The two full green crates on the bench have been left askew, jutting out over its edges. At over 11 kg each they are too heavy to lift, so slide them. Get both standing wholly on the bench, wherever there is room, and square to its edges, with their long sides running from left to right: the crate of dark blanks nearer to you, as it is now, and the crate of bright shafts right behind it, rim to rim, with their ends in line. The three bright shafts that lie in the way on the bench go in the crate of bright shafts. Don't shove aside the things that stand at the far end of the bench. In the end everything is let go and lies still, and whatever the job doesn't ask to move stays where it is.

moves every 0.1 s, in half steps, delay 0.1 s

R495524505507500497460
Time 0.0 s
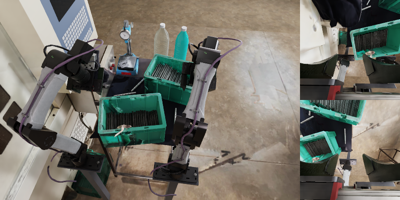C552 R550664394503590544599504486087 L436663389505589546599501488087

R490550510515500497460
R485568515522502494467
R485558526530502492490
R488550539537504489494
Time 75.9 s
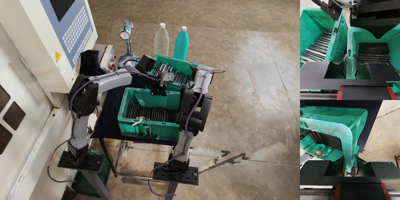C552 R538706392463593506592538488026 L521700418581558499488515402021

R618454521518512459490 L573504575534494480490
R622452522518512461490 L575504576534494480490
R624452524520512461490 L581506579536492481490
R637450528520514461490 L587506578536494481490
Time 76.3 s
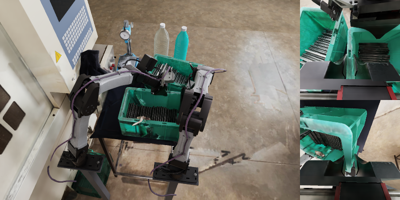C552 R539706392464593506592537488026 L523700418581559498488514402021

R637450530520512461490 L588506582539494479490
R635450530520512461490 L584506583539492479490
R635452530522514461490 L584510581541492479490
R636452534521512463490 L588508582539492479490
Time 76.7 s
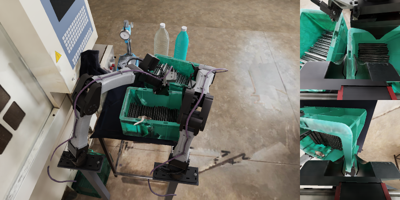C552 R541706393464593506592536487026 L525700419581558497487513402021

R635456530522514461490 L575508584541492479490
R634456534521514463490 L582506581541492479490
R642458534524516462490 L572504581541492477490
R639458537523514464490 L575504584541492477490
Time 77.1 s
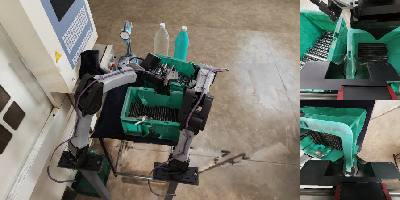C552 R542706393465593506592536487026 L527700419581559496486512402020

R638458535524514462490 L574504583541492477490
R634462536522514461490 L577508584541492479490
R632462536522514459490 L576506582541492479490
R636466536524514458490 L567506584543490480490
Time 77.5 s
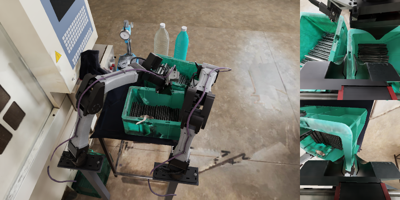C552 R544705393463593506592537487026 L528700419581558496485513402020

R630464535522514459490 L566504580541490479490
R620472533521512463490 L542514569531490486490
R602478532518508469490 L525520560524490490490
R592482532517506473490 L513524551519488496490
R592486532517508473490 L511522547519490496490
R585490533517506475490 L500524541515490499490
R579494532515506476490 L493526535510490500490
R574498530514504478490 L486528532508490502490
R571502532514504480490 L483528527506490503490
R567506531514504482490 L477530524503490505490
R561510530514502482490 L472532521500490508490
R557514531513502484490 L466534516498488510490
R555516531511502484490 L464534516496488509490
R555516531511502484490 L464534516496488509490
R555520531511502484490 L467538514496488509490
R553522533511502484490 L469538514496488509490
R553526533511502484490 L469538514496488509490
R500500500500500500490 L500500500500500500490
hold
R500500500
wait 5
R494498497500500502490 L487524483488500508490
R487496495497500506490 L474546466476500518490
R487496495497500506490 L472550464474498519490
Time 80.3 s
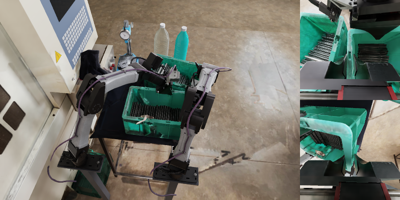C552 R544705394464593506592536487026 L529700419581558495485513402020

R481494494498498508490 L459568447462498527490
R475492493496498511490 L447588429450498535490
R475492493496498511490 L445590426450498535490
R479494494496498509490 L453580436457498532490
R481494494498498510490 L458570445462498527490
R482496497498498508490 L462564452467498524490
R484496497498500508490 L467556459472498521490
R486496497498500508526 L467556459472498521526
R484496497498500508526 L467558459471498523526
R484496497498498508524 L468558457469498523523
R480494496498498510500 L454584444459498531500
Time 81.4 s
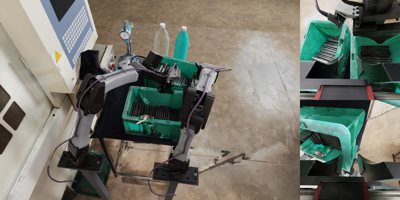C552 R545706394466594506593534487050 L531695422584554498485519403045

R479492494498500512500 L447596439455496534500
R479492494498500512500 L447596439455496534500
R478492496498500512500 L449596439455496534500
R487482495498500508500 L446566451464498528500
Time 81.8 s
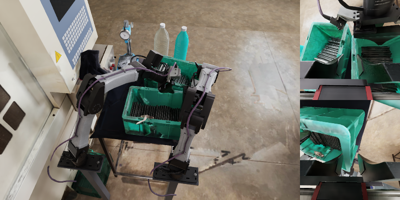C552 R545706394465594506593535487051 L531695422584554498485519403046

R497472493 L449528468475498522500
R503474496 L452514472480500519500
R510454500502500498500 L443480481481492515500
R517438497 L433446487481488513500
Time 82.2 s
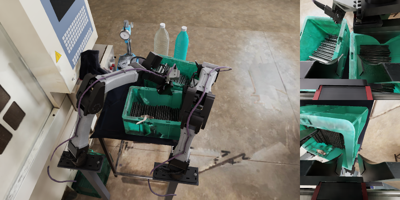C552 R544704393463593505592537486051 L529698421583556498487516402046

R516422499503500496500 L443436501478474508500
R514416501501500494500 L457440512477462506500
R492438519501502486500 L468466520472452507500
R476460538500504478500 L476488528470448506500
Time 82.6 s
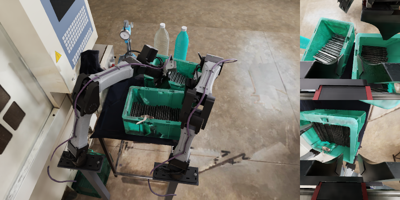C552 R546692395466593511592536487051 L526688425585553506498514401046

R473486558500508469500 L474494542471444505500
R479496575505512464500 L470494551473444503500
R509504591508518461500 L459500565473442503500
R530508608512520458500 L451508576473442503500
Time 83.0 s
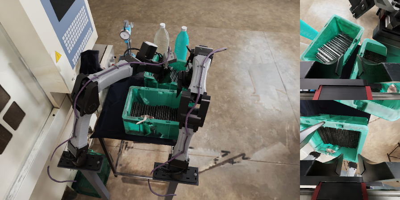C552 R539686401476596513596525489051 L526683432584550522521507403046

R550508609514520458507 L440524580473444505500
R560504603514518460507 L435540581470448506500
R558502591513514466500 L439556572470456508500
R563502587513512466500 L438562569468458510506
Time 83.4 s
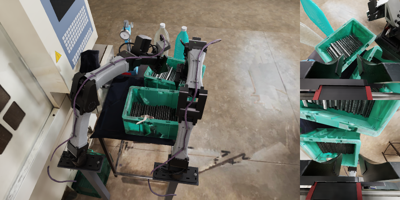C552 R542686414492598518598511483057 L519677445579546540544501410046

R564504582511512465500 L436562567468458508506
R561504575510510467500 L440558558470462508500
R565504574511510463505 L438560555468458508500
R571504575512512460505 L438562555466454506500
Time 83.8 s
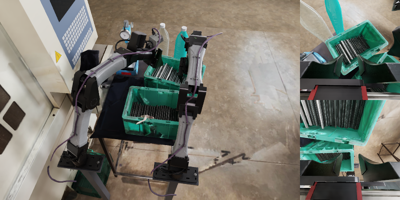C552 R549685424505597524598500479058 L512678457573546551560494420051

R575504576512514458500 L441564552464448505500
R574506569512514458500 L443566544462448507500
R561508555511512465500 L452566527466458510500
R557504552513510466500 L455570514464460509500
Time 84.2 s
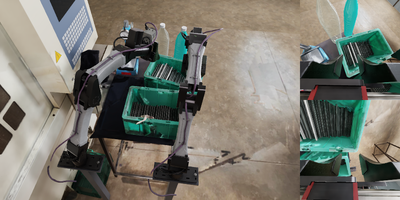C552 R557685431520594526596486475062 L508677467564544563574487434051

R555502555515510466500 L456574508463462511500
R555504555515510466500 L458574508463462511500
R545508551512508470500 L461576503465470512500
R540518546511506476500 L462584497467474514500
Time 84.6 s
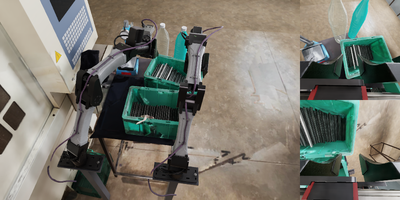C552 R562683434531590529593477471062 L506676471556545570582481446051

R535526541508506479500 L465588493469478514500
R532526537508504479500 L467592494469478514500
R532512537512504478500 L469596494469480514500
R532502537514504478500 L469600494469480514500
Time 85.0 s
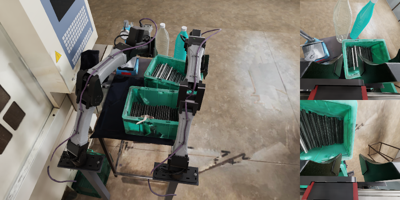C552 R565689436535590527592473471062 L504677472552546573585478453051

R530488536518504479500 L471602494468482516500
R526476534520502481500 L471598490470484517500
R521474527518502483500 L474594489472488517500
R520468524516502483500 L474588487474490517500
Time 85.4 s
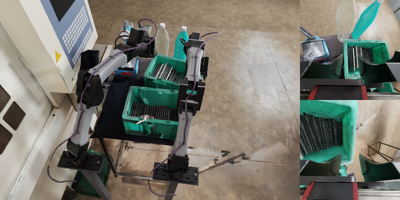C552 R566693437538589527591471470062 L503679473548547574587476458051

R520466522515502485500 L476586485474492517500
R518466522515502485500 L476586485474492517500
R518468522515502485500 L477586483474492517500
R515470519513500486500 L479582482474494517500
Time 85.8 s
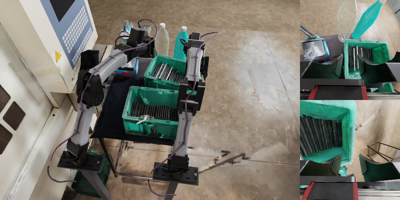C552 R567692438540587528590469469062 L503680474547547575588476460051

R511476514510500492500 L479572480477496516500
R506488509505500495500 L483550481481498513500
R505496505 L487528483486500508500
R501498504 L490512488491500504500
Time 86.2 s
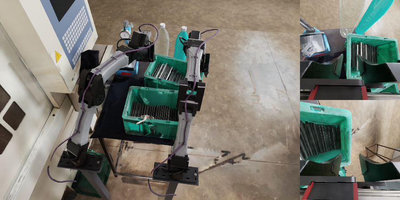C552 R568689440544584532588466467062 L501688472542556571590478464051

L495504493
L498498498
L500494500
L502490502
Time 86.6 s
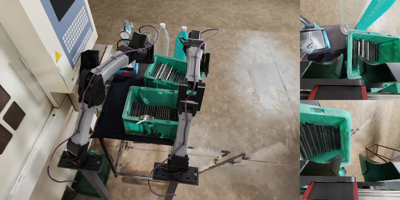C552 R569689440545583533588466467062 L500690471541560569591478465051

L501490504
R498504500 L501490504
R498506500 L501490504
R498506500 L504490503
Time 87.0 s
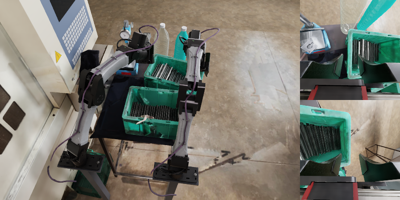C552 R569688440545583533588466467062 L500690471541560569591478465051

R498506500 L504490503
R498506500 L504490501
R498506500 L504490501
R498506498 L504492501
R498506498 L504492501
R498506500 L504494501
R498506500 L502496500
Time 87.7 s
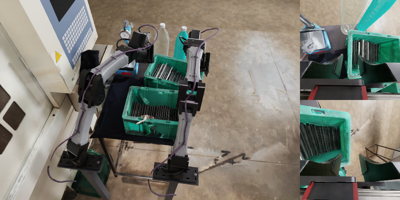C552 R569688440545583533588466467062 L500690471541559569591478465051

R500506498 L502496500
R507530507 L508514512
R513556515 L514530521
R513554515 L515532519
R515558519 L514542521
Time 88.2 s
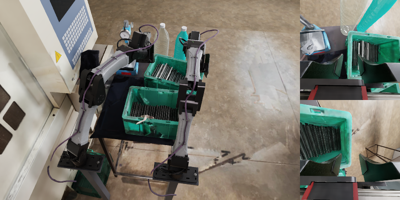C552 R569692441544584532588466467062 L501691472541559570591478465051

R515552525 L512538521
R518562524 L514532523
R518560522 L512528521
R519554518 L509520516
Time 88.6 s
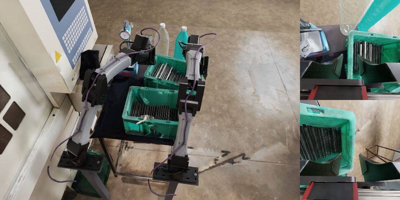C552 R569697443544583534588466467062 L502697475541560569591478465051

R519554516 L507516516
R518552512 L507512516
R517552509 L507514516
R515552507 L506516513
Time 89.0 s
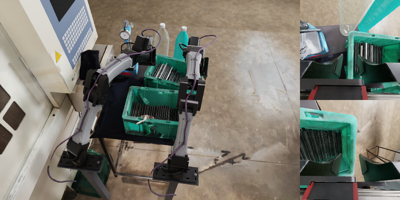C552 R570700445545582535588466467062 L503699476541559570591478465051

R515552507 L506520511
R515552507 L506518513
R515548505 L504514511
R514544503493500503500 L502510509
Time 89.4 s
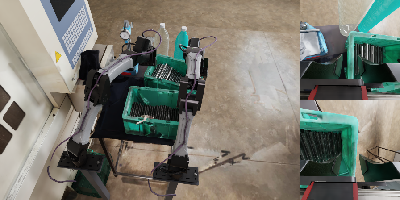C552 R571702446545582535588466467062 L504701477541559570591478465051

R512538502495500503500 L501508506
R510536500 L501506506
R510534500 L501508506
R511534498 L501508504
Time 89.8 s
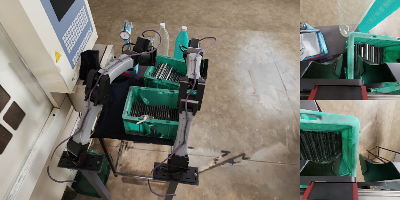C552 R571704447544582535588467467062 L504701478541559570591478465051

R511528498 L501508504
R506520499496500501460 L500506502500500500460
R500510500498500500460 L500504502500500500460
R498502502500500500460 L500504500500500500463
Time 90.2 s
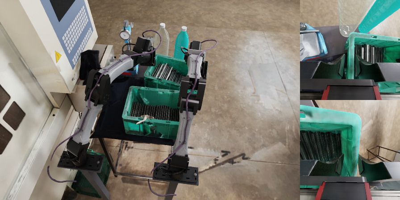C552 R573707446544584533588467466041 L504702478541558570591478465030

R496502501498496498466 L498504500500500500477
R493502503498496498466 L498504500500500500477
R494502501498496498466 L498504500500500500477
R493502503 L498504500
